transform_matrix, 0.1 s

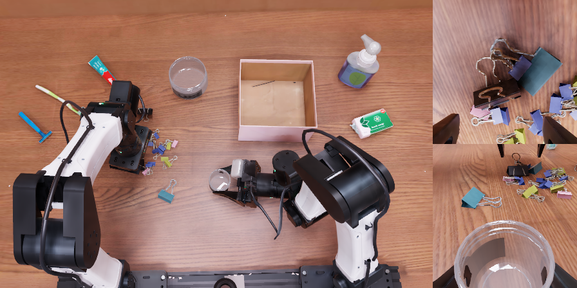R 235 21 31, 17 94 -30, 98 -18 -1, 50. L 299 224 51, 1 -1 -100, 97 -25 1, 61. Camera 25 32 908, 33 0 -94, -3 -100 -1
right matrix: 0.066 0.984 0.166 0.235 0.295 -0.178 0.939 0.021 0.953 -0.013 -0.302 0.031; gripper: 0.050
left matrix: 0.245 0.969 0.006 0.299 0.969 -0.245 -0.008 0.224 -0.006 0.008 -1.000 0.051; gripper: 0.061

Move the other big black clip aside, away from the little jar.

right gripper: 0.045
left matrix: 0.245 0.969 -0.018 0.294 0.969 -0.245 -0.007 0.224 -0.011 -0.015 -1.000 0.021
